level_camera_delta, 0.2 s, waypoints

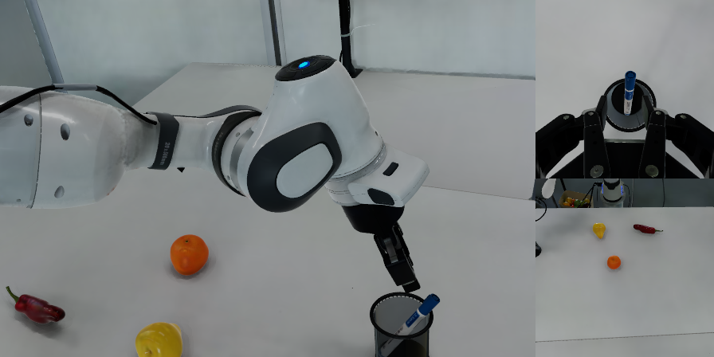R 118 583 624, 32 95 1, 1 1 -100, 44. Camera 757, -7 54 84, 99 14 0

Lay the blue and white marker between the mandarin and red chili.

R509497498499501497501
